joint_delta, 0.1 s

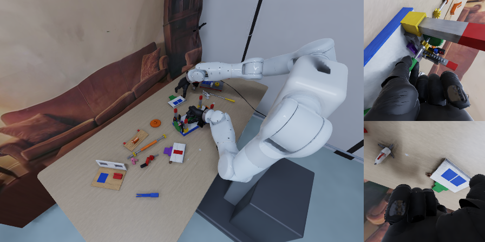R joints -37 -73 35 -42 -53 7 34, 634 -199 59, -12 32 -94, -92 33 22, 86, tips -29 -97 197, -23 -206 203, -6 -136 119, 4 -135 105, 26 -135 103. L joints 76 -82 -33 -81 130 14 -41, 463 5 39, 30 18 -94, 93 -28 24, 13, tips 22 141 187, 22 165 183, -2 143 106, 14 142 90, 39 133 86. Camera 75 610 843, 39 -54 -75, -81 -59 0

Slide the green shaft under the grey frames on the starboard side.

R500500500500500500500502t500500500i500500500 L509507502492503503499487t500500500i500500500l500500500
